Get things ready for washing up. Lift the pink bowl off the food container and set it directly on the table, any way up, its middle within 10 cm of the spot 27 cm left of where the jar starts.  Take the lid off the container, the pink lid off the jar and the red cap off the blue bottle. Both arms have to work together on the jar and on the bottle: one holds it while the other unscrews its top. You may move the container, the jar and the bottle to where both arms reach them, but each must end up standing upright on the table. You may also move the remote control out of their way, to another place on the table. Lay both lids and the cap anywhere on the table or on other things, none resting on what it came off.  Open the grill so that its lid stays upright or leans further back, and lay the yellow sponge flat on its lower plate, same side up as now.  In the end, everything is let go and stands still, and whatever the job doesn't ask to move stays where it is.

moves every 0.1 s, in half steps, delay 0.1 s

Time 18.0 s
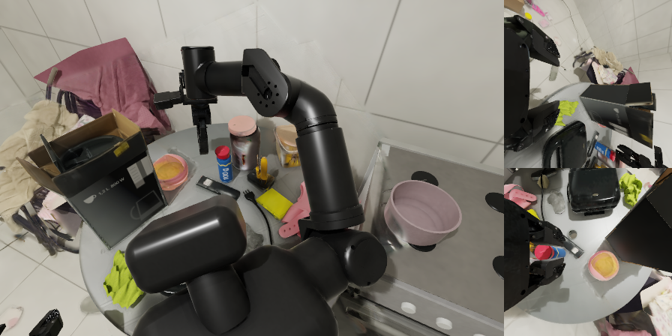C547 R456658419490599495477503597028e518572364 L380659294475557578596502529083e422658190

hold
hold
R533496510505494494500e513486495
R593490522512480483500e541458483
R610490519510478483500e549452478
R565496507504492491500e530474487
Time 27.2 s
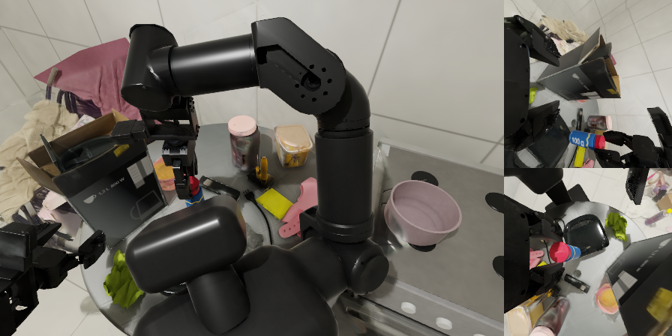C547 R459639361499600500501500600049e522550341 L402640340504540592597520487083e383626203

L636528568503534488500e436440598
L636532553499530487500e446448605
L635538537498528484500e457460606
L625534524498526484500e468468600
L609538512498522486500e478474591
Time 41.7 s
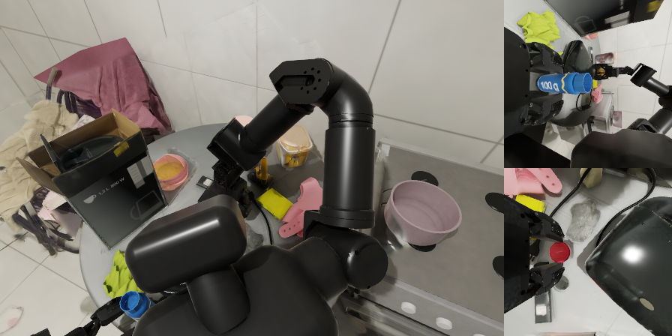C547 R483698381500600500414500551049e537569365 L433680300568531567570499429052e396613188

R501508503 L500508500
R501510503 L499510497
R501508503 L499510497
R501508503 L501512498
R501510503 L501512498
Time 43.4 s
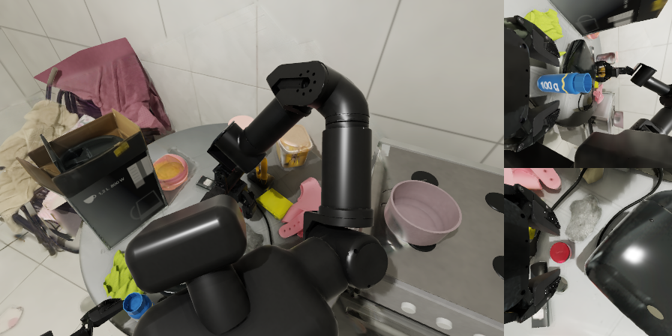C547 R483701382500600500414500551082e536571366 L433683300568531567570500429083e395614189

hold
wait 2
R500490500 L500488500
R500480500 L500476500
R499474497 L500470500
R499474497 L500472500
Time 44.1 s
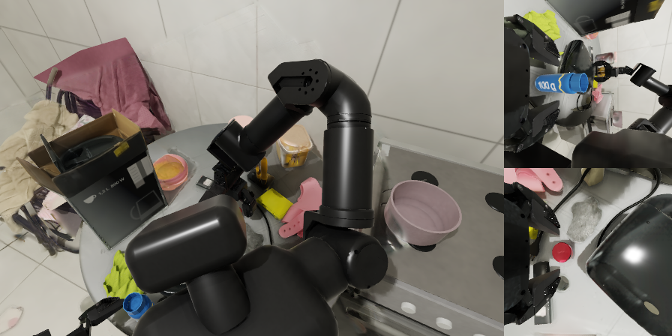C547 R483699382500600501414500551082e536569365 L433680300568531567570500429083e396613188

R499484497 L498482499
R498484499 L498480499
R499480497 L500476500
R498474499 L500470500
R499474497 L500470500
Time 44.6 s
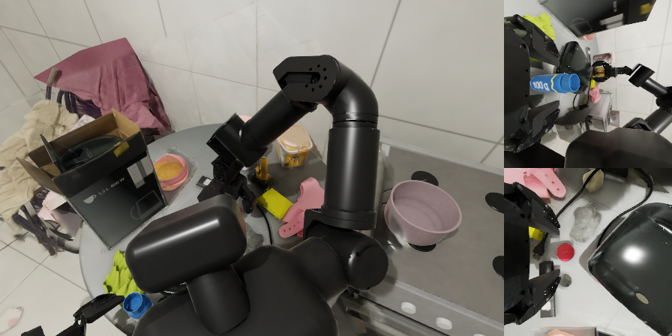C547 R483693382500600501414500551082e539567363 L433674300568531567570500429083e400611185

R499476497 L498470499
R499476497 L498472499
R499480497 L498478499
R496480498 L500478500
R497478497 L500474500
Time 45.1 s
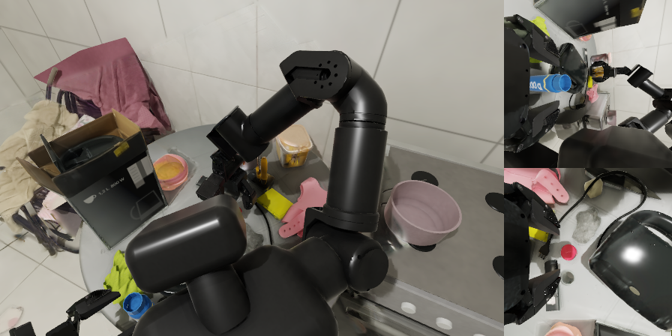C547 R483688382500600501414500551082e541564361 L433667300568531567570500429083e404608183

R498474499 L500470500
R498480499 L500476500
R498490499 L500490500
R499496497
hold
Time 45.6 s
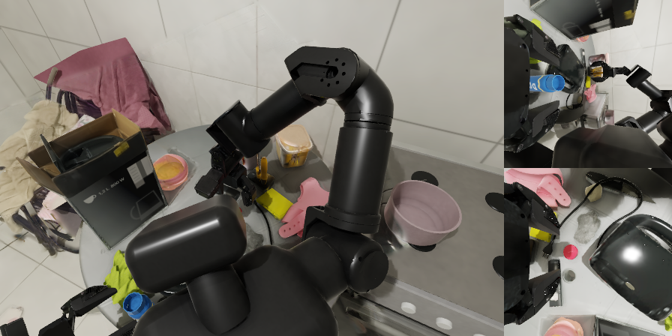C547 R483684382500600501414500551082e543562359 L433662300568531567570500429083e406606182

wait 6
R500500500499502502500e502500501
R499498502498508504500e503498497
R498498505499514506500e504496495
R497494512498522510500e506492492
R498490514497528512500e508488488
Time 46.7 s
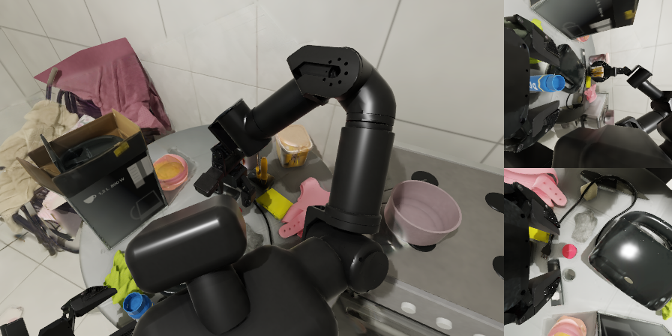C547 R482683382496600499418498557082e544561359 L433662300568531567570500429083e406606182

R496486524501534513500e508486486
R495484531502540516500e509486484
R498480539501546518500e511484481
R501476547503550519500e512482479
R505470557505552518500e513482477
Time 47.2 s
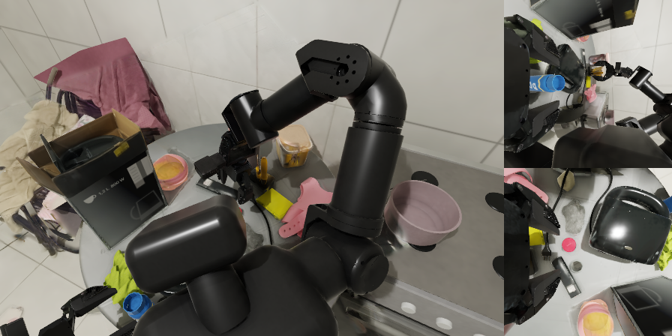C547 R480679387480598500444488582082e547558355 L433662300568531567570500429083e406606182

R511468562505554518500e514482478
R517466569507558519500e515482476
R526462573507560519500e516482474
R535460573508560517500e516484474
R542460572509560515500e516484474
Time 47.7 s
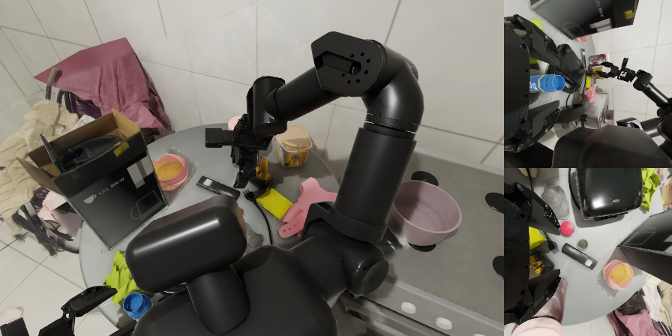C547 R483671402467593518496480598082e551554349 L433662300568531567570500429083e406606182

R548462568507558514500e516486474
R553462563506554511500e515488476
R558464557506552511500e515488476
R555466549507548510500e513490477
R554472540505542509500e511492481
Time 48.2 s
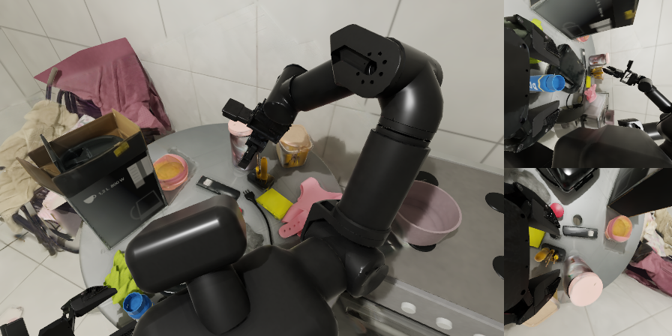C547 R494661417470587538546478586082e555550343 L433662300568531567570500429083e406606182

R548476530501536507500e510492483
R541480525502530505500e508494486
R531484518504520502500e505496489
R521492512502512501500e502498495
R511498505e499498497
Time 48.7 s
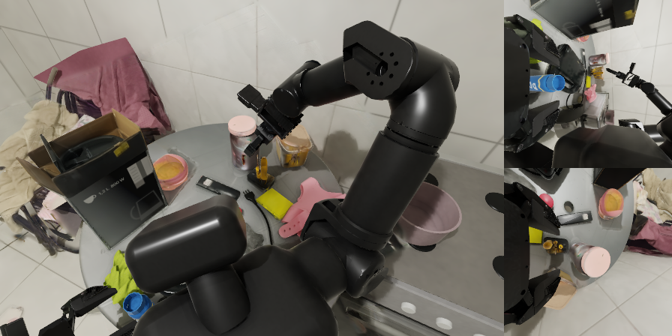C547 R503657422476585547568480571082e557549339 L433662300568531567570500429083e406606182

R505500502
R503498503
R503498503
R503498503
hold
R490510508498504504500e503510517
R463536527495514515500e515538555
R444568545491526529500e530574593
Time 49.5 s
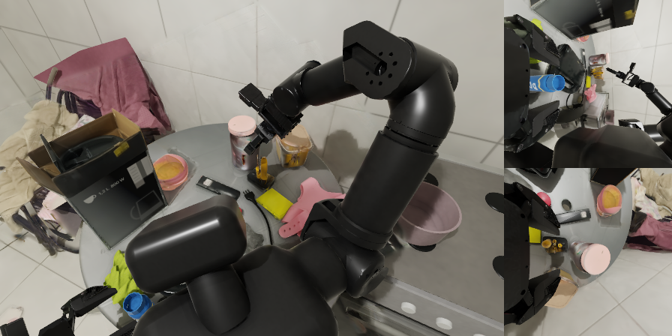C547 R503658425476585548572483568082e558551342 L433662300568531567570500429083e406606182

R455586556487538534500e542598602
R482586553485542528500e541600584
R499562537489530519500e528572550
R500528515496512509500e512530521
R498504504
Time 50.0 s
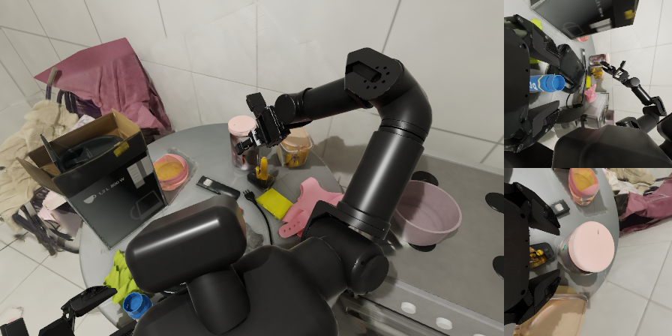C547 R497675436471583548589505545082e566570360 L433662300568531567570500429083e406606182

hold
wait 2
R494508508
R491516516
R492524518
R494516513
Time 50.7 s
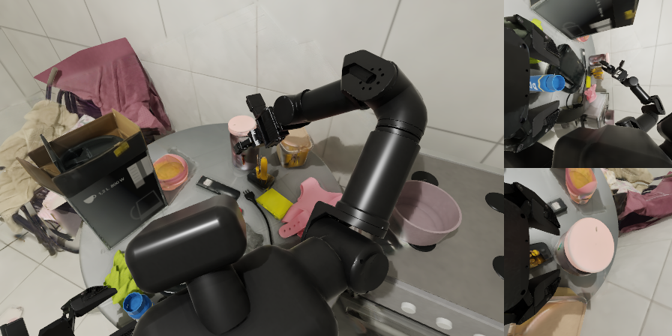C547 R496677438471583548590506544082e565571362 L433662300568531567570500429083e406606182

R495510511501492498500
R493508515503484497500
R496508514503482497500
R497508512502482496500
R500508511502482496500
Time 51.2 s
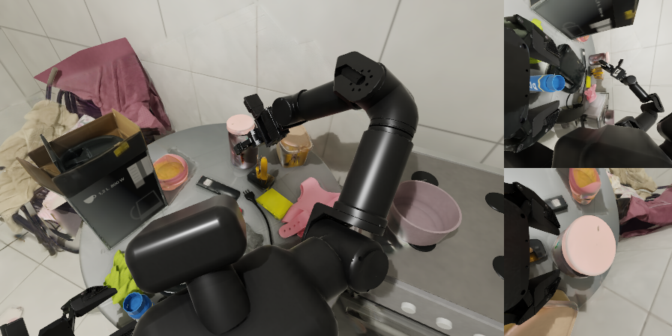C547 R494679442467582546584504554083e562573364 L433662300568531567570500429083e406606182

R499508513503482497500
R499508513503482497500
R498508510502482496500
R498506510502482496500
R497504512503482497500
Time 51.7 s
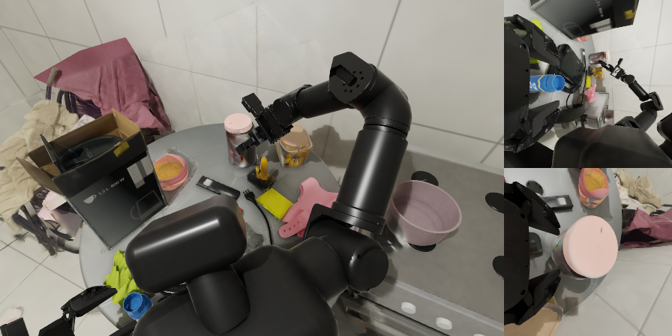C547 R493680445461582543574501567083e560574366 L433662300568531567570500429083e406606182

R495504511503482497500
R495504511503482497500
R493502510503480499500
R495502511503482499500
R494504513505482498500
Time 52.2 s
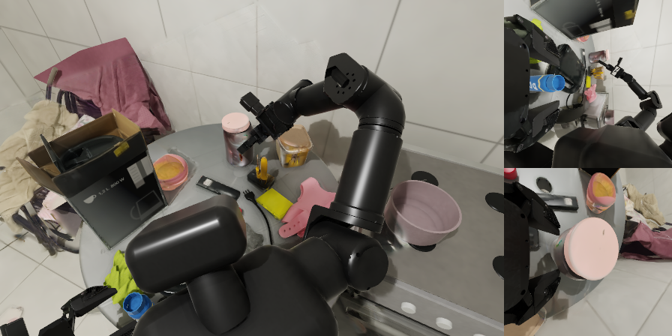C547 R491680447455581538562498579083e558575367 L433662300568531567570500429083e406606182

R492506512505482498500
R491508509503482497500
R492510507503482497500
R490510507503482499500
R490510508503480499500
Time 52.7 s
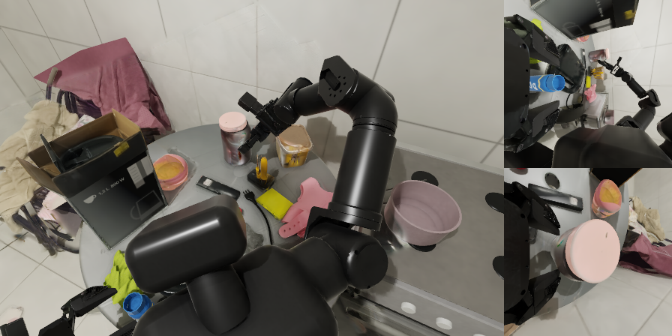C547 R489681450451580533548493588083e555578369 L433662300568531567570500429083e406606182

R490510508505480498500
R490510508505482498500
R489510506503482499500
R489510506503480499500
R487512505504480500500
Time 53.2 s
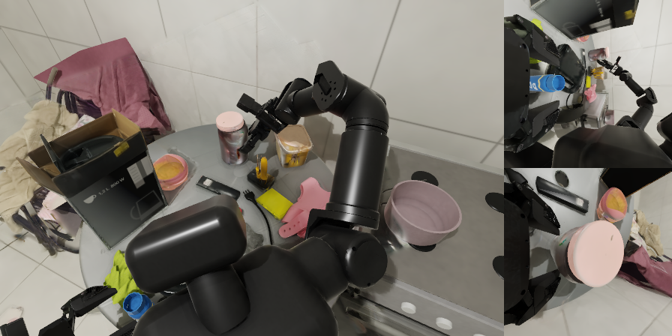C547 R487683452446580527532489594083e553582372 L433662300568531567570500429083e406606182

R487512505504482500500
R488514503503482499500
R487514505504480500500
R487514505504480500500
R488514503503482499500
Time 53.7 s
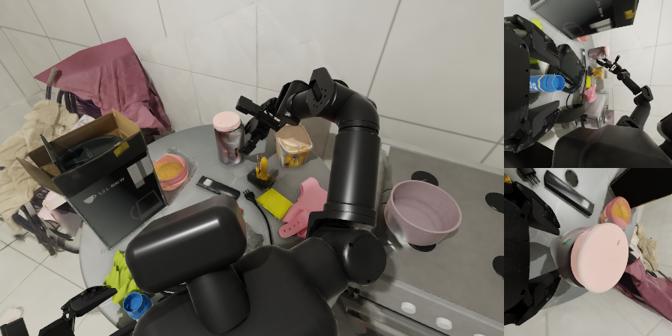C547 R484685454442579521516485598083e550587374 L433662300568531567570500429083e406606182

R486508502503482499500
R486504502504480500500
R486502502504480500500
R486504502504480500500
R484502502504480500500
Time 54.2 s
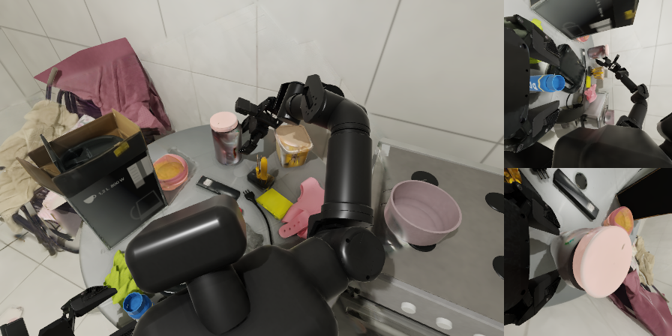C547 R482686455439578514499482598083e547593377 L433662300568531567570500429083e406606182

R484502502504482500500
R484502502504482500500
R485502500504480500500
R485504500504480500500
R485504500506480501500
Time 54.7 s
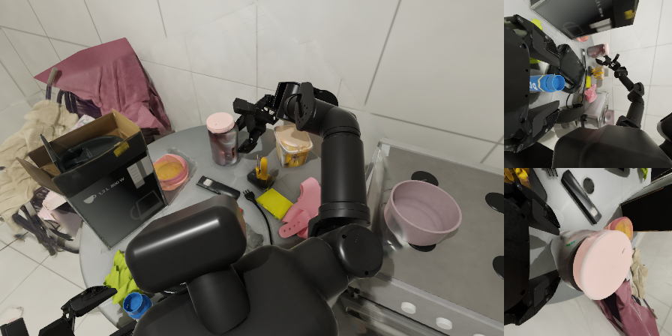C547 R478686455437578507483478596083e544600379 L433662300568531567570500429083e406606182

R485504500505480502500
R486504498504482502500
R485504500504482500500
R483502499504480500500
R478502495504486502500
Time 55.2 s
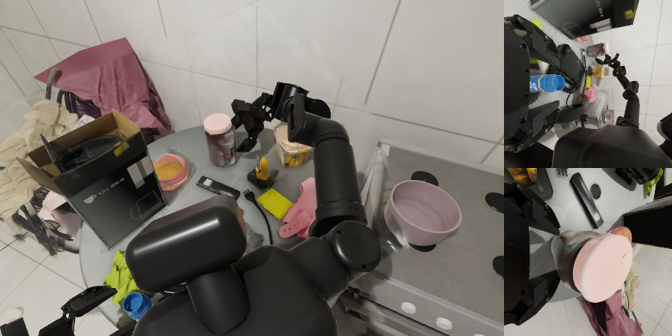C547 R475686455436577499467474591083e540609380 L433662300568531567570500429083e406606182

R474504490502492501500
R470502484500494500500
R474502484
R479502484500496500500
R477502483
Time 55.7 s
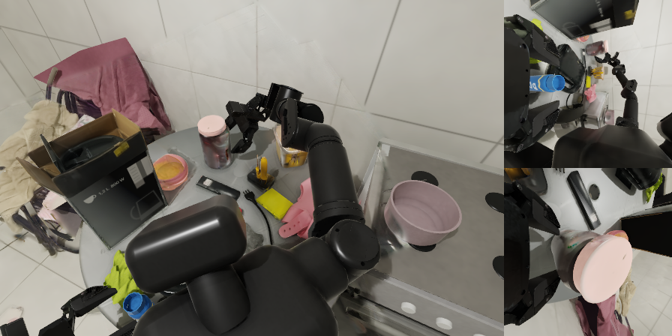C547 R469686453436577496462472588083e537612380 L433662300568531567570500429083e406606182

R471502481500496500500
R472504479
R473504481500496500500
R474504480
R474504480
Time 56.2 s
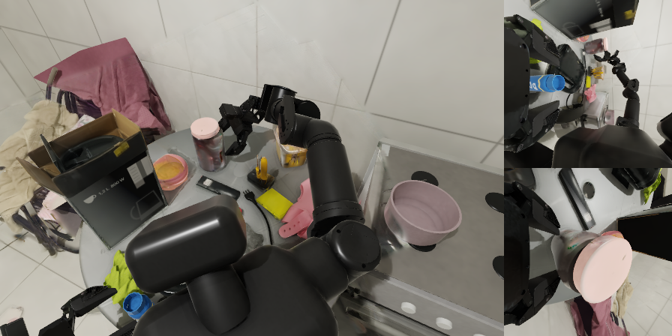C547 R463686450435576496460471587083e535608380 L433662300568531567570500429083e406606182

R474502480501496498500
R474502480
R474500480497498501500
R478500481
R492490488495502506500
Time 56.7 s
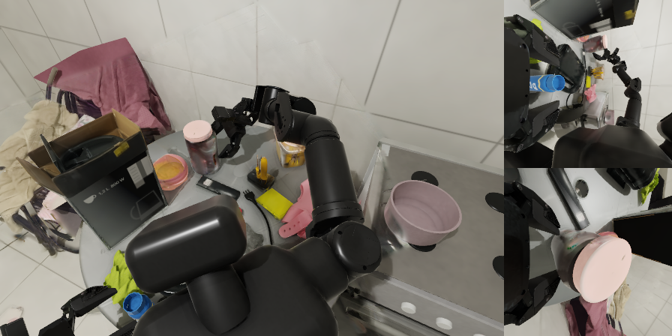C547 R457686446435576495459471587083e533605379 L433662300568531567570500429083e406606182

R503482493491506509500
R508474497488508508500
R501472492485508504500
R497470492485510504500
R501478494488508503500
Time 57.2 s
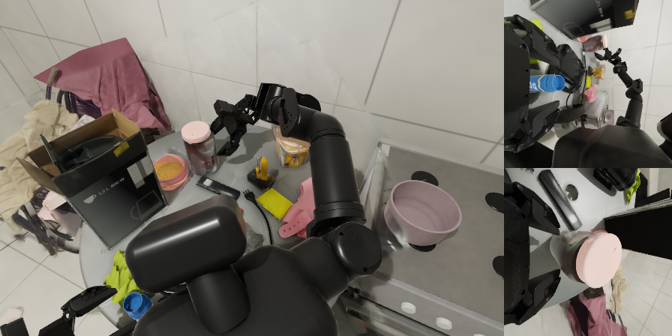C547 R457680444431571492466477591083e536602379 L433662300568531567570500429083e406606182

R501480494488506503500
R499476493485508504500
R501472494483510503500
R501470492483510503500
R501482494490506502500
